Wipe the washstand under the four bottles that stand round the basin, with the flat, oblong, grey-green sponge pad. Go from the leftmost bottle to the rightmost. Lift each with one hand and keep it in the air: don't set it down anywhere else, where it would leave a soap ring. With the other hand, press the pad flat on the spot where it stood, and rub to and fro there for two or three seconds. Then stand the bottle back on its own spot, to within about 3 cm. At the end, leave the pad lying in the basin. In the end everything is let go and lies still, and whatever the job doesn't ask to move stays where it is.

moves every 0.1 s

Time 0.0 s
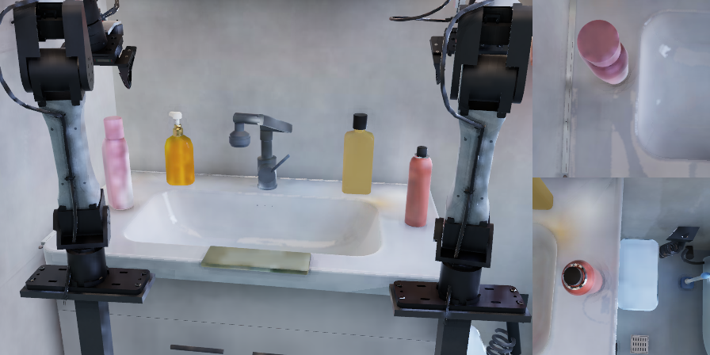C520 R597556528504585552600500492099 L421561543503589545600501491098

R488507498502495500500 L500505502506497499487
R476514497504490500500 L500511504512494499487
R456523494508481500500 L499519509522488499493
R443524495513475500500 L498517516533484500500
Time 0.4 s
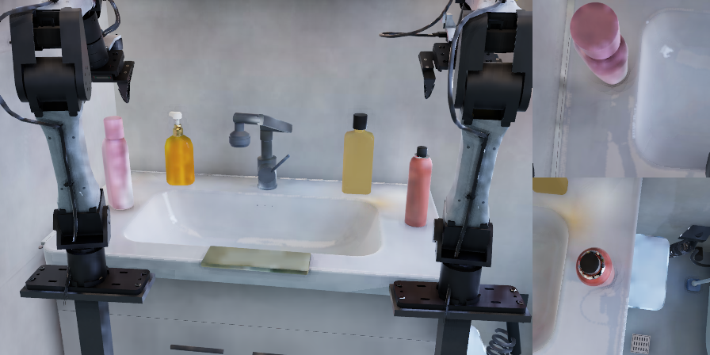C520 R589564526499585552600500503099 L422570541502586550600500496086

R436527498517471502500 L496519527539482501500
R434527502519470504500 L492518537542481502500
R434529506520470506500 L490510545536484502500
R433528508521470507500 L489501548530487501500
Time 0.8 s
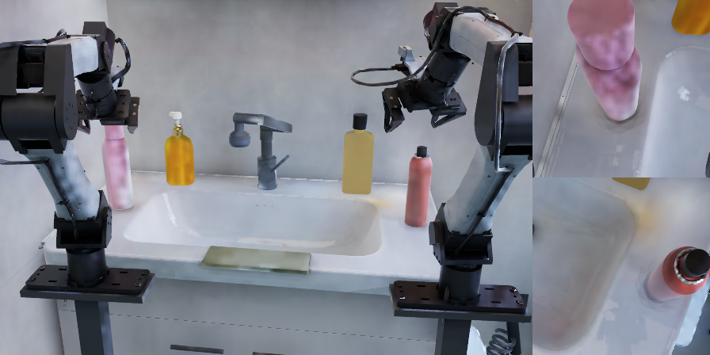C520 R569579522479578558594501533099 L422584545492571570600502509086

R433527507522470509500 L490484540524491501500
R432526505522470511500 L493479528518494501500
R433524500521470513500 L496480516512496500500
R432522496521469514500 L498485510508497500500
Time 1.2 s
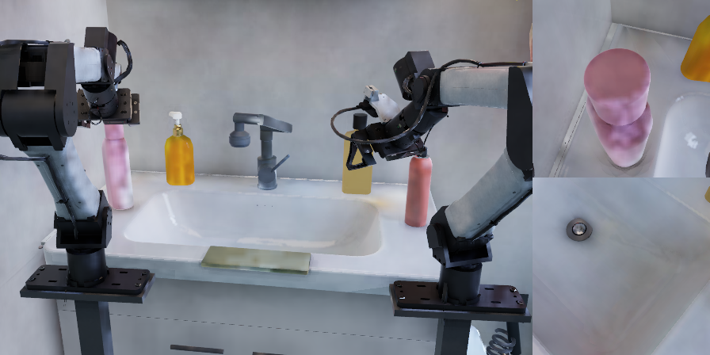C520 R550595519455569557580503560099 L420582552488561578599501515086

R432518489520469515500 L498490507506498500500
R432515482519468515500 L499491506505499500500
R433512476517468516500 L499492505504499500500
R435511472515468516500 L499496502
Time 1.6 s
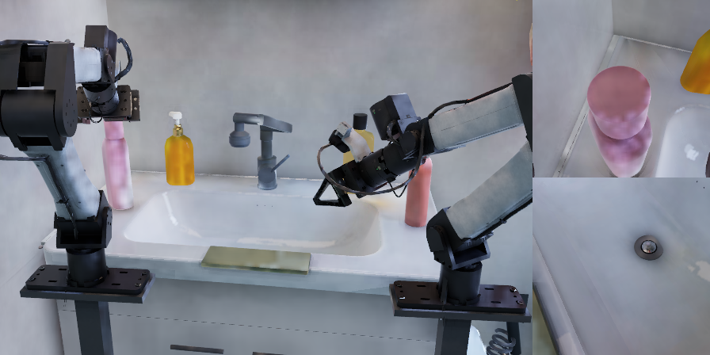C520 R531608511432558545557503582099 L420580554487558580599501516086

R438511468513469516500 L499498501
R441510466512470516500
R446507467511472516500
R449502469511475517500
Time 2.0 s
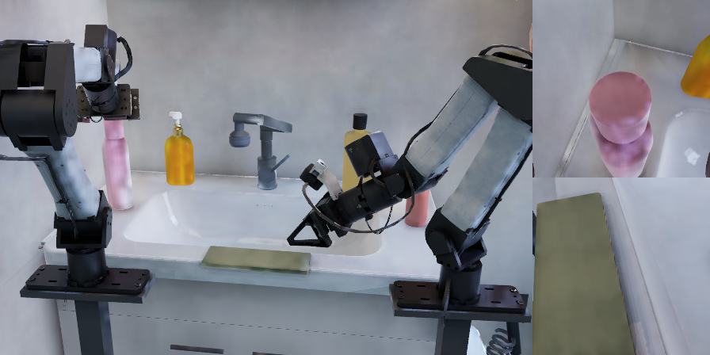C520 R516622498418553523531506595099 L420580554486557581599500516086

R460495478511481516500
R469491486510486515500
R480483495509492513500
R486482498507494511500
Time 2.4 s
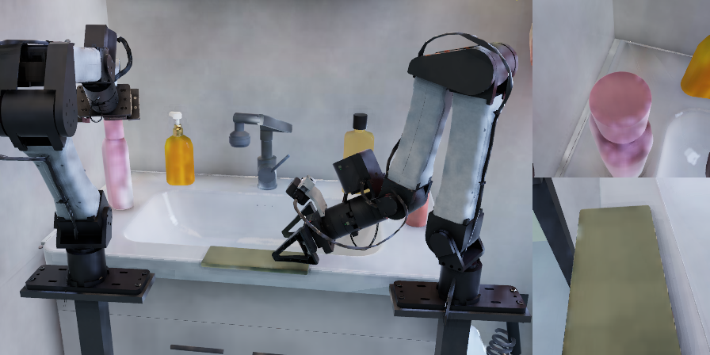C520 R509625493413546515519504598099 L420580554486557581599500516086

R491484498505496508500
R494490496503496505500
R497495495501497503500
R498497494500497502500
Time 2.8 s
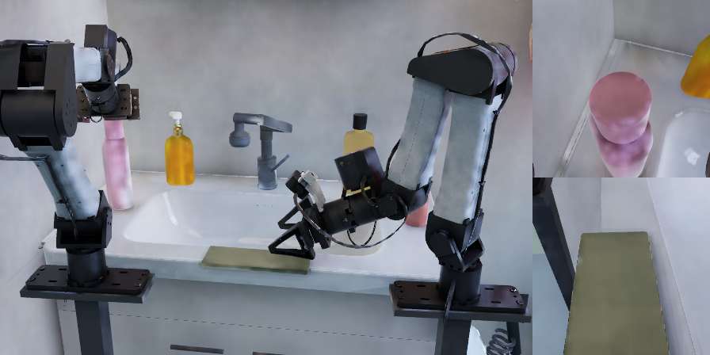C520 R507621494410540516518500598099 L420580554486557581599500516086

R498499495500497501500
R499500496
R499500498
hold
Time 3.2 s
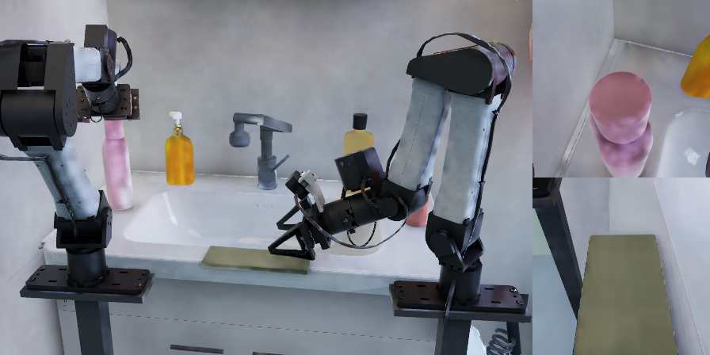C520 R506621493409539514515501599099 L420580554486557581599500516086

hold
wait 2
R499506501 L500504504
R497511502 L499508509
R495518502 L498511513
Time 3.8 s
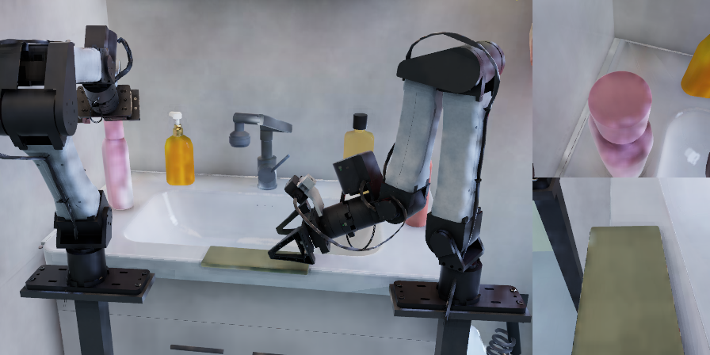C520 R506624492410541513515502599099 L420581555486558580599501516086

R493519504 L498513517
R492513505503501503500 L498512520
R491506507504502505500 L496510523
R491497509505502506500 L495510524503500500500
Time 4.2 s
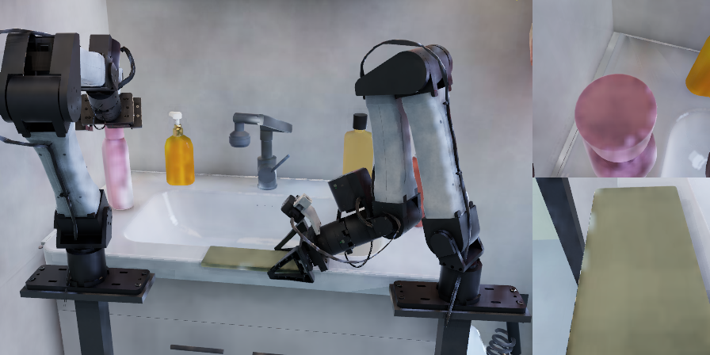C520 R505632491410543510513504599099 L419586559486560579599501517086

R492495510505503505500 L495510525504500500500
R495496510504503504500 L496507521504501500500
R496498509503503503500 L497505518504501500500
R497499508502503502500 L497502515503501500500
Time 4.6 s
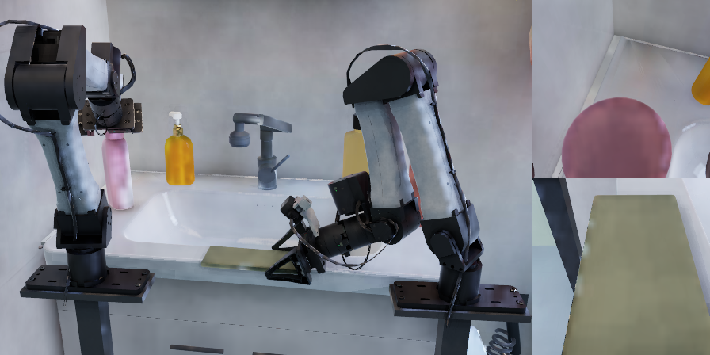C520 R504633492409541511513501599099 L418590564486559580599500517086

R497498508502503502500 L498502514503501501500
R498498508501503501500 L498502510
R498499507501503501500 L498500508
R498499507500503500500 L498499505
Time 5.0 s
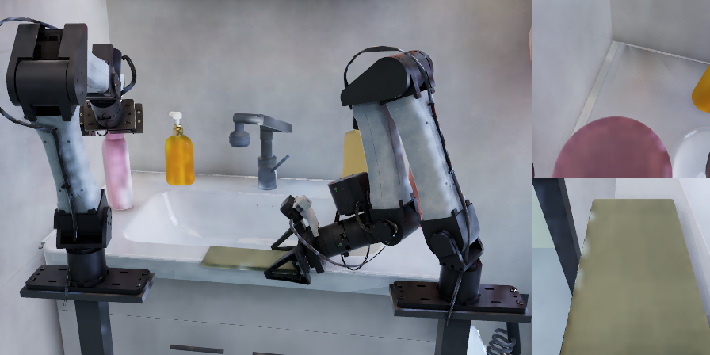C520 R504632492409540511513501599099 L418590566486558580599501516086

R499499507500503500500 L498500504
R499500506 L498501504
R501501504 L498501504
R501501503 L498502503
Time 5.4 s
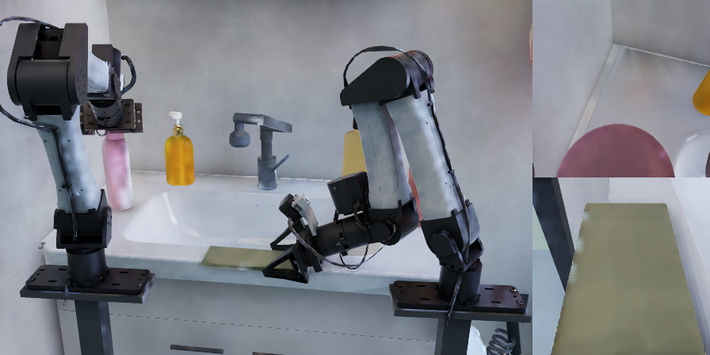C520 R504632493409539513514500599099 L418590567486557581599501516086

R501501502 L499501502
hold
hold
hold
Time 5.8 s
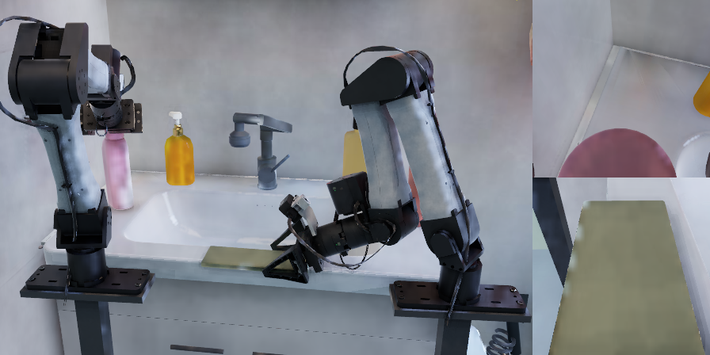C520 R504632493409540513515500599099 L418590567486557581599501516086

hold
hold
hold
hold
R499499500501500501460 L500500499500500499460
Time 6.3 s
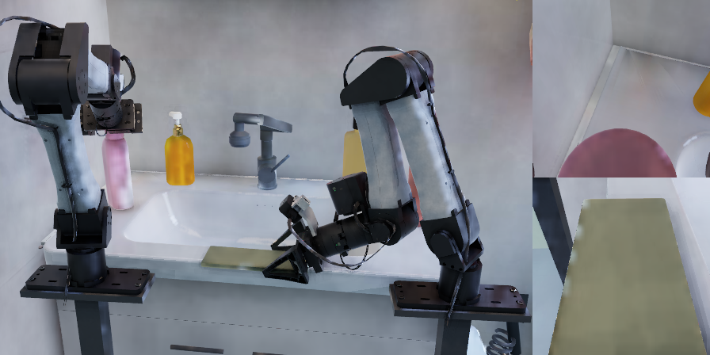C520 R504633493409540513515501599089 L418590567486557581599501516076

R499499500501500501460 L500500500500500499460
R500498500501500501460 L500500500500500500460
R500499501501500501460 L501500500500500500460
R500499500501500501460 L501500499500500500461
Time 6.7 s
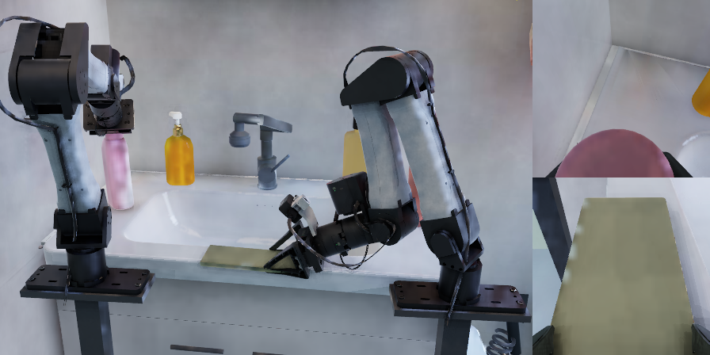C520 R504632493409539514515500599066 L418590567487557581599500515040

R500499500500500500460 L500500499500499500461
L500500499500499500461
R498493502 L500490499
R495484504500501500490 L501479500
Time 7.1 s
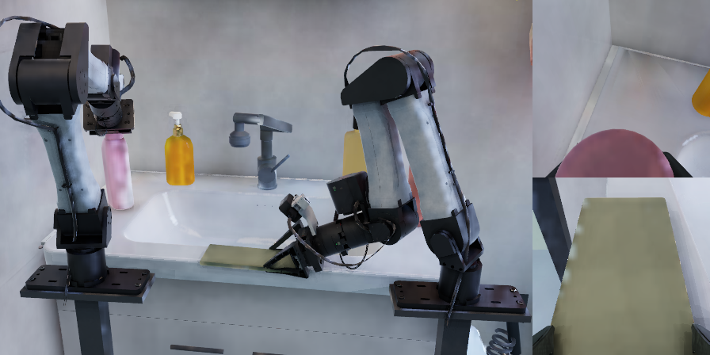C520 R504632493409539514515500599066 L418590567487557581599500515040

R477473520500506502490 L500457501
R461469534500511502490 L500434503
R447478545498516501490 L497417516505500500490
R445489550496519499490 L495407529509500500490
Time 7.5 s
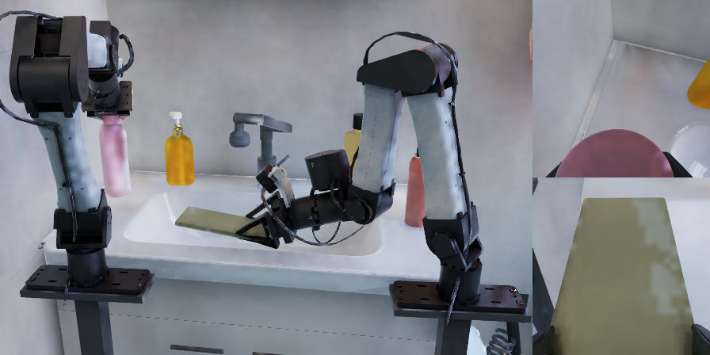C520 R491619503407531521521497598066 L418582566487564575599501515040

R447503554495522496490 L494421531510500500490
R448514557494524493490 L493440527508500500490
R451519557493524492490 L495462515506500501490
R453518556494524492490 L497471508506500501490
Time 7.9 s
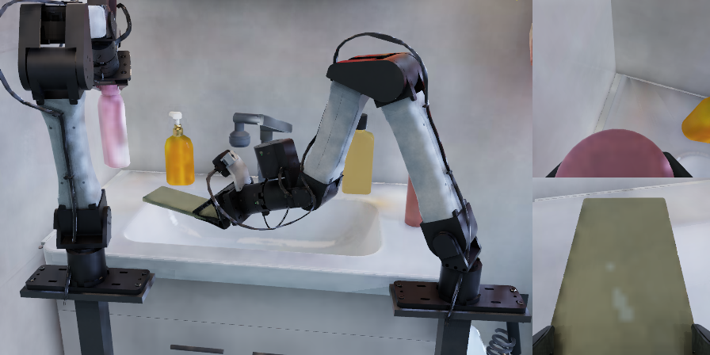C520 R471617520413531538540499592066 L416568575487563576599501516040

R464517546494521493490 L498472505508500501490
R474517535495518493490 L498467506510500501490
R489517518496512494490 L498464509512500501490
R497514508497507495490 L498463510513500501490
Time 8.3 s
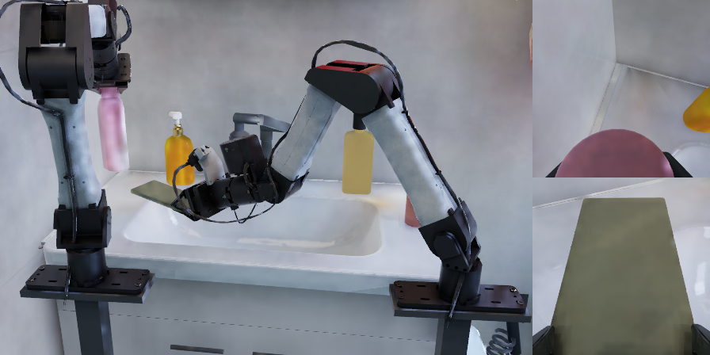C520 R460620534422535552556500583066 L416569574487566574599501516040

R502511502497504496490 L498465510512500501490
R500507500498502497490 L498472508511500501490
R499505500499501498490 L499480505508500501490
R499504500 L500488502505501501490
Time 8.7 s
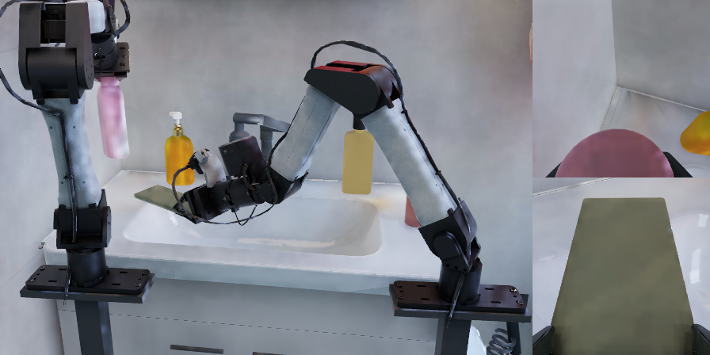C520 R461621534424537554558500582066 L415563576486560579599500517040

R498502500 L500492499503501501490
R498502499 L500494499
R498501499 L500496499
hold
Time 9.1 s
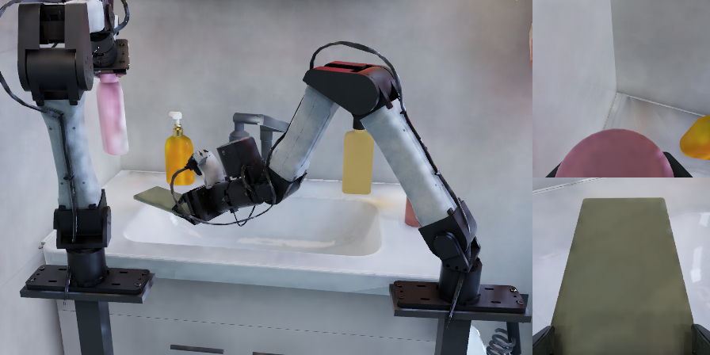C520 R460622534425538554558500581066 L415561576487557581599501516040

hold
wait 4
R488498509500502500490
R477496517500504500490
R459495529499507500490
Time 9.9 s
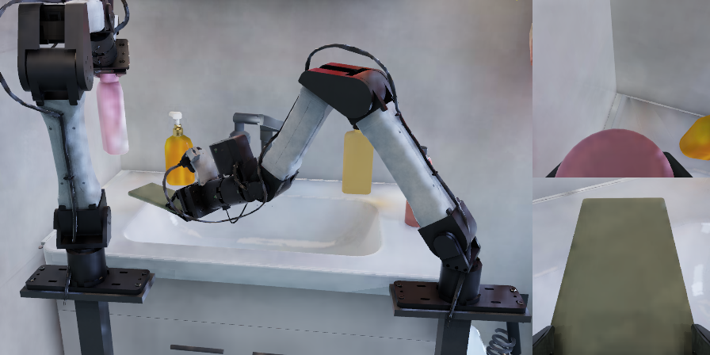C520 R454620538425537556560500580066 L416561576487557581599501516040

R451497535499509499490
R448507538498510497490
R452519538497510496490
R462536533496510494490
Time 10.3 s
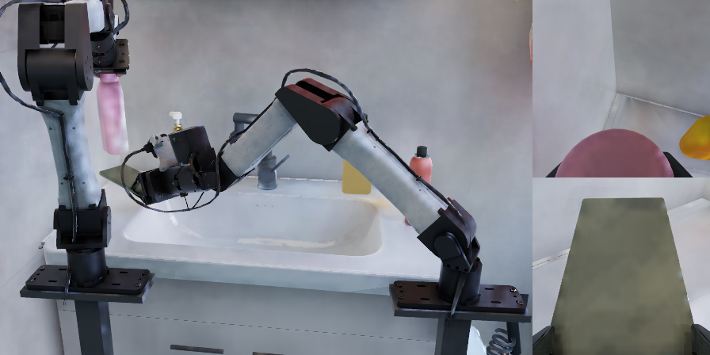C520 R434617551429532562566502575066 L416561576487557581599501516040

R469547528496509494490
R484551516495506492490
R494548507495504492490
R504531520496502494490
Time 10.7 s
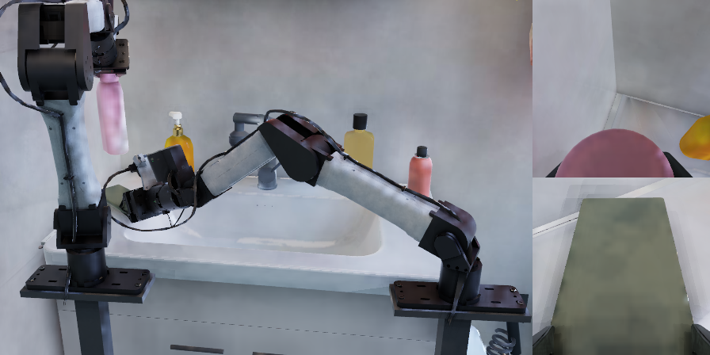C520 R427632557434538565570501571066 L416561576487557581599501516040

R507512539498501497490
R501505516
R499510488498500497490
R493511458498499497490
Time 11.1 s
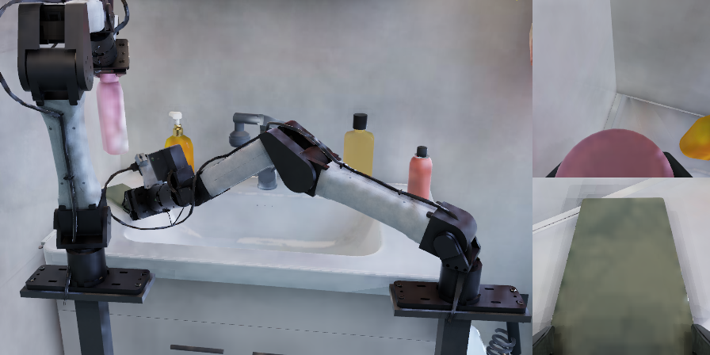C520 R427633563436537567573501568066 L416561576487557581599501516040

R486506440498499497490
R491505464497497496490
R499507497497496495490
R512507535498498495490
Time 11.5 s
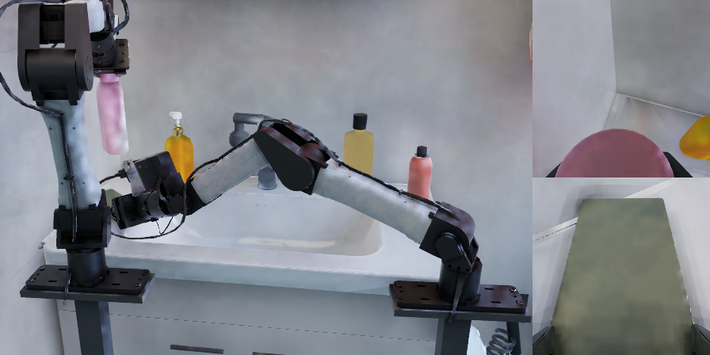C520 R423632553436537567572501569066 L416561576487557581599501516040

R517507555498498496490
R512507528499498498490
R504507491499498498490
R493507455499497497490
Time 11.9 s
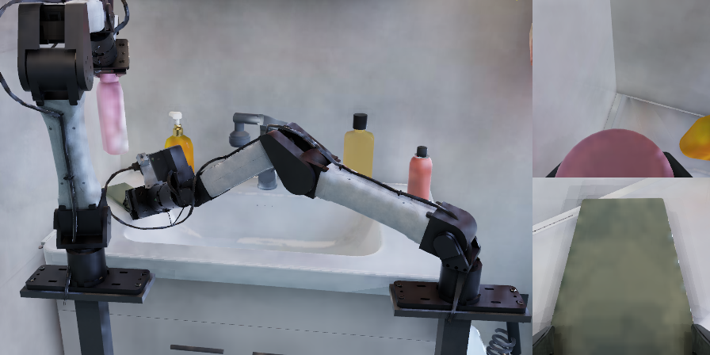C520 R428633564437537569574502567066 L416561576487557581599501516040

R485505434499496496490
R490505462498495496490
R499507498498495496490
R512507537498498496490
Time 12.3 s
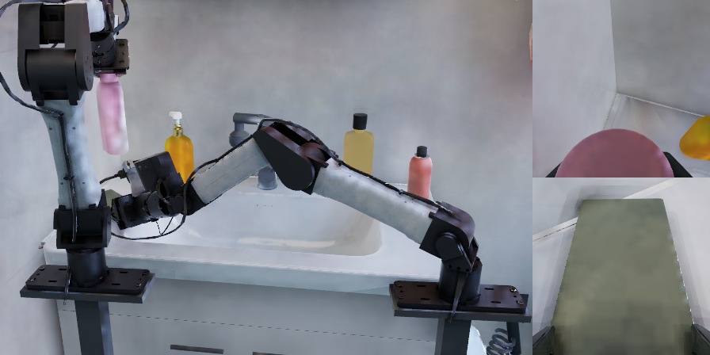C520 R423632553435537567572501569066 L416561576487557581599501516040

R517507556498498497490
R512507529499498497490
R504506492500498498490
R494507457499497497490
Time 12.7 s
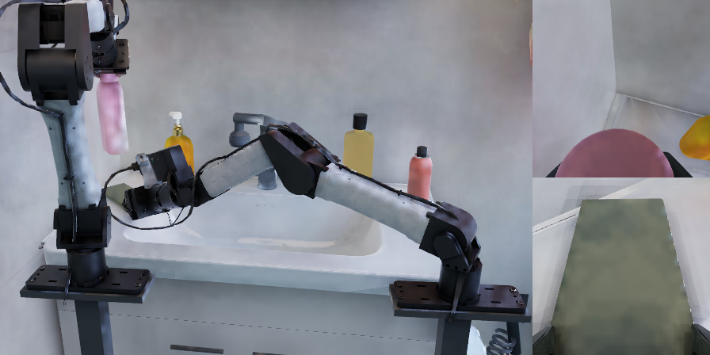C520 R428633563437537568574502567066 L416561576487557581599501516040

R486506436499497496490
R490505463498496496490
R499507499498496496490
R512507537498497496490
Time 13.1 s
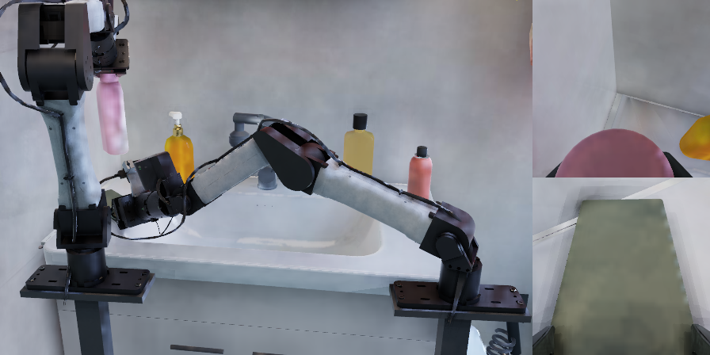C520 R423632553436537567572501569066 L416561576487557581599501516040

R517507556498497496490
R512507528499498497490
R504506493
R496506466500498498490
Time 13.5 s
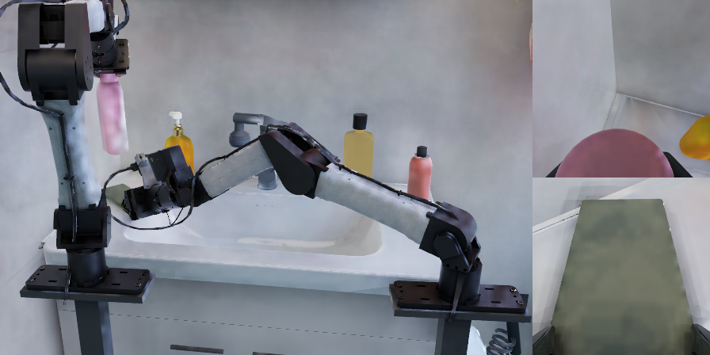C520 R427633563437537568574502568066 L416561576487557581599501516040

R491505453499497497490
R503484469500498498490
R520464490502499500490
R544458498502504500490
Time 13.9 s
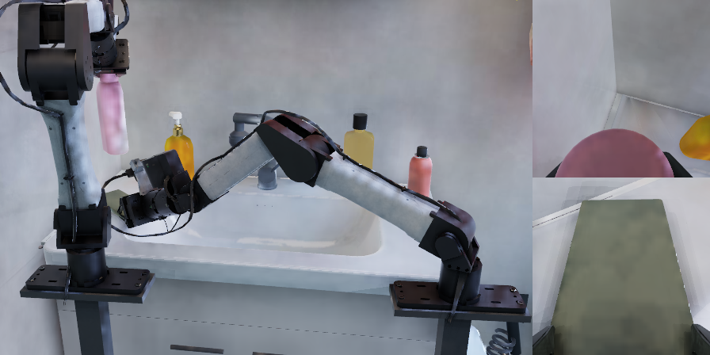C520 R427632553436538567573500569066 L416561576487557581599501516040

R557451498502509502490
R567455498502514503490
R570461497503517505490
R560470499502516505490 L503512491
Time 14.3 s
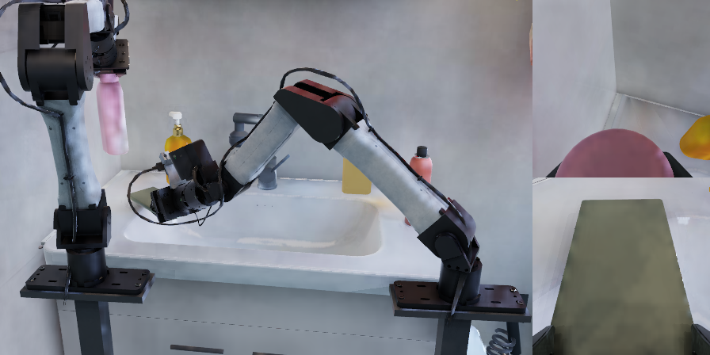C520 R449628548446544572579497561066 L416561576487557581599501516040

R550479501501514505490 L505524482
R530479506502510506490 L507546475
R518478507503507506490 L509556474
R509475508504504506490 L506552486504499500490
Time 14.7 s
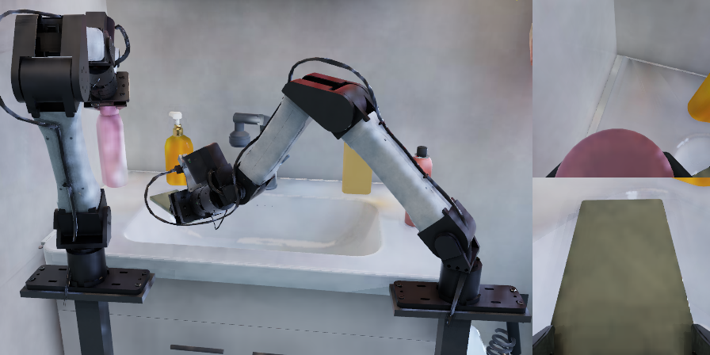C520 R458629547452545576584498555066 L417581566487563577599501515040

R506474508504503506490 L504543498506499500490
R506475507503502505490 L502522509508499500490
R506476507503502504490 L501507512510499500490
R505478506503502504490 L501503509506499500490
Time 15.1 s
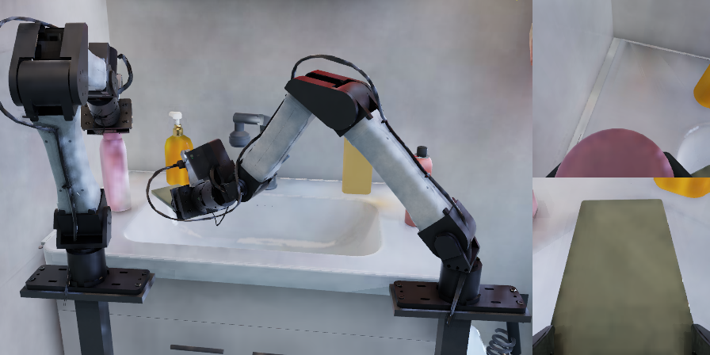C520 R459625548452542577585499553066 L417590566487559580599501515040

R502485504502502503490 L501503506503499500490
R501496501 L501503503
R501504499 L501503503
R501507499 L501503502
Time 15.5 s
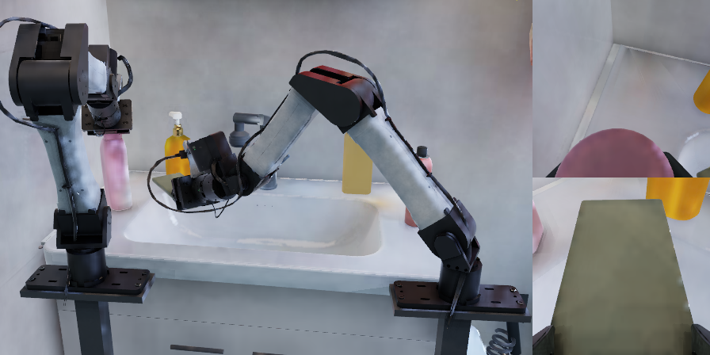C520 R459621549452539579585501552066 L417590567487557581599501515040

R501506498 L501503502
R500506499 L501503501
R500506499 L501503501
R500505499 L501503500
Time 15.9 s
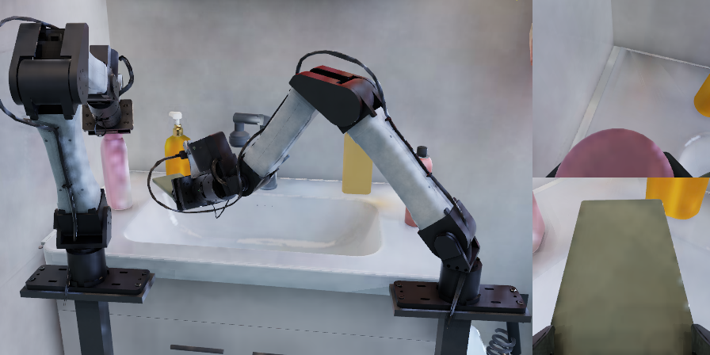C520 R459621549452539579585501552066 L417590567487557581599501516040

R500505499 L501503499
R500505499 L501503499
R500505499 L501503499
R500504499 L501503499
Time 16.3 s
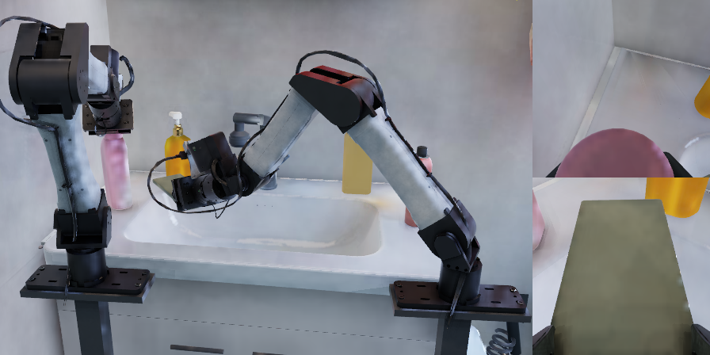C520 R459621549452539578585500552066 L417590568486556581599501516040

R500504499 L501503499
R500503499 L501503499
R500503499 L501503499
R500503500 L501502499
R500503500 L501503499
R500503500 L501503499
R500503500 L500502499
R500502500 L500502499
R500503499 L500502498
R499502499 L500502498
R500502500 L500502498
R500502500 L500502499
L500502499
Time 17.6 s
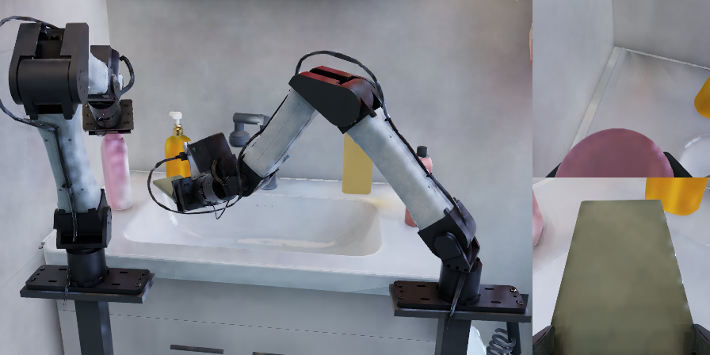C520 R459622549452540578585500552066 L417590568486556581599501516040

L500502498
L500502499
L500502499
L500502499
L500502499499500500540
L500502499499500500540
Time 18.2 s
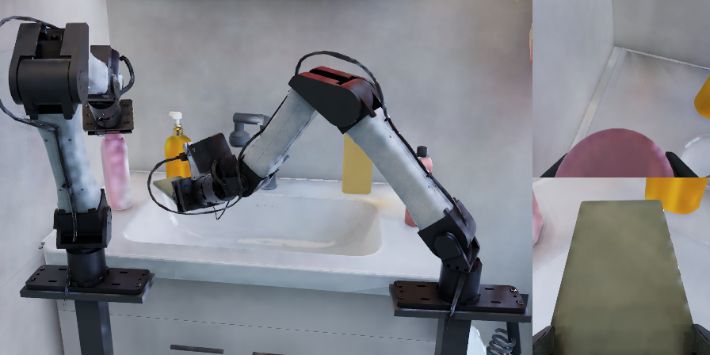C520 R460622549452540578585500552066 L417590568486556581599501516060

L500502499499500500540
L500502499499500500509
L500502499
L500502499
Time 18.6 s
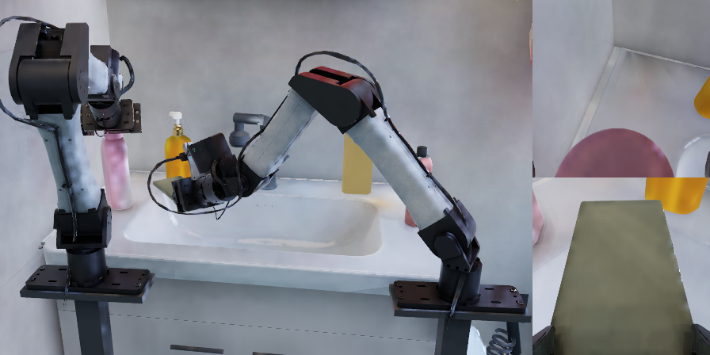C520 R460622549452540578585500552066 L417590568486556581599500516085

L500502499
L500502499
L502491489
L505480480
L518459481501502500500
L528439487504503501500
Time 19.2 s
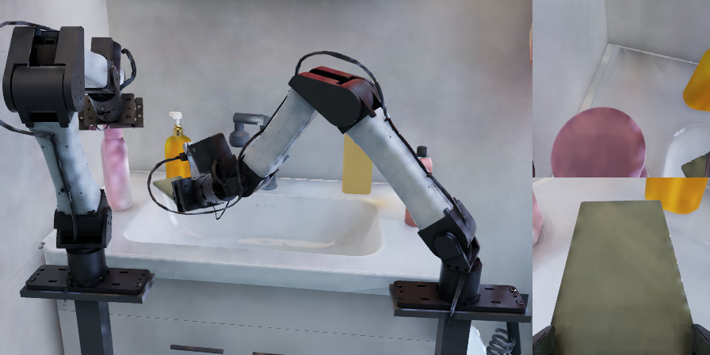C520 R460622549452540578585500552066 L421583564489556582599500513085

L544452506504504501513
L552477519503503501513
L554515530500502501507
L550533538500501502500
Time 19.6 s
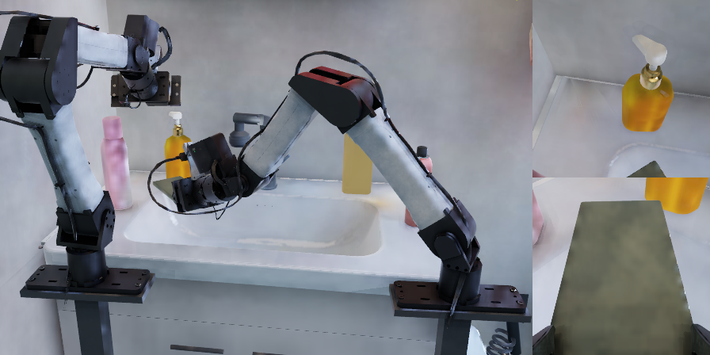C520 R460622549452540578585500552066 L440575569497554584600500503098

L532537545504501501500
L519535551509502500500
L505525547510502499500
L497518541509502499500
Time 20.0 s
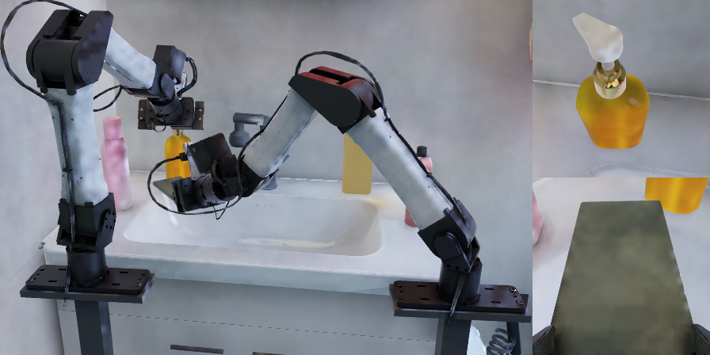C520 R460622549452540578585500552066 L450593584500555583600501499098

L496503527508501499500
L498494516507501499500
L500490508506502499500
L499491506505501500500
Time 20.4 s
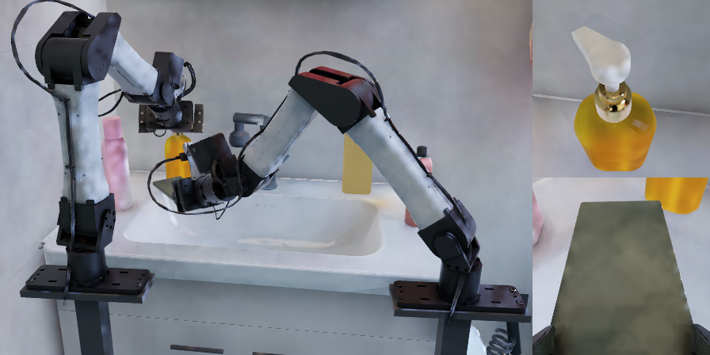C520 R460622549452540578585500552066 L449594588501552585600500499098

L498493504503501500500
L497495503
L497496502
L498497502
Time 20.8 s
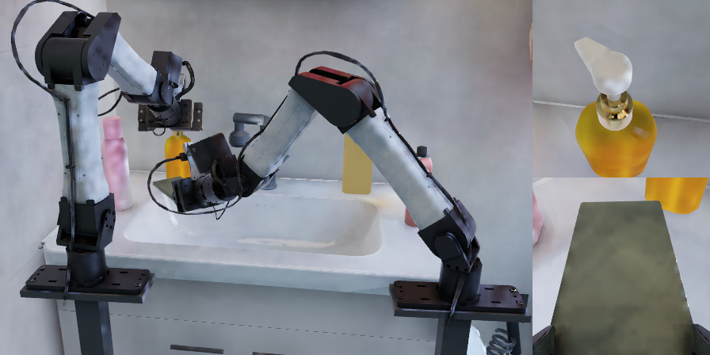C520 R460622549452540578585500552066 L449593589501550586600500499098

L499498501
hold
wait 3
L499505509
L499511519
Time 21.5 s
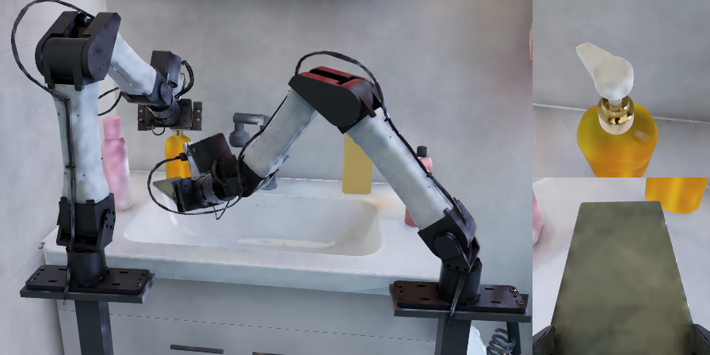C520 R460622549452540578585500552066 L448593590501550587600500499098

L499519531
L500524538
L501520532
L501513525
